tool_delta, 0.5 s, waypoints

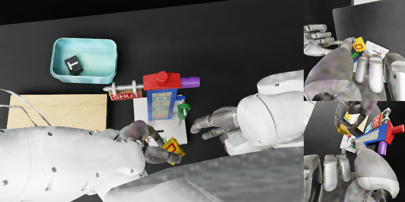R 100 681 151, -79 60 -12, -61 -78 14, 33, tips -47 -75 198, -46 -119 199, -24 -79 96, -4 -83 91, 16 -88 80. L 33 705 115, 63 75 -21, -53 61 59, 45, tips -48 68 199, -48 124 199, -25 76 99, -5 79 94, 14 82 84. Camera 871, 0 95 31, 100 0 0

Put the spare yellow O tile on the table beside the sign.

R508501503501503503501 L495495502501499497494t500500500i500500500
